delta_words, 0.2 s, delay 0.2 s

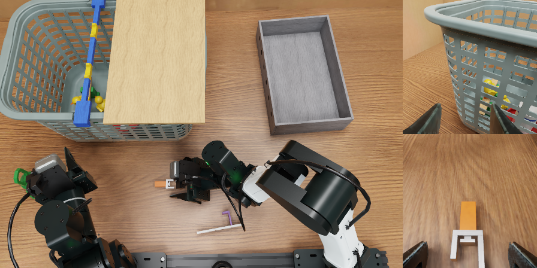R -102 882 182, -87 49 -1, -1 0 100, 64. L -320 670 194, -43 17 89, 90 -2 44, 38. Camera 895, -3 94 34, 100 4 0

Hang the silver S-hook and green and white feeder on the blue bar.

R right 1 up 2 tipaway 0 close 64 L right 0 open 1
